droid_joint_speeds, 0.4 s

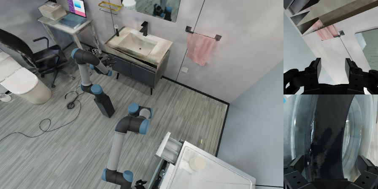R joints -344 -51 72 -84 -46 18, -531 -724 348, 50 -57 -65, 35 82 -45, 85. L joints -171 -73 141 -262 -144 -161, 389 244 532, 69 -72 14, 58 65 50, 40. Camera -499 -637 1674, 46 26 -85, 49 -87 0

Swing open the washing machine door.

[0.00, 0.00, 0.00, 0.00, 0.00, 0.00, 0.01, 0.00, 0.00, 0.00, 0.00, 0.00, 0.00, 0.53]
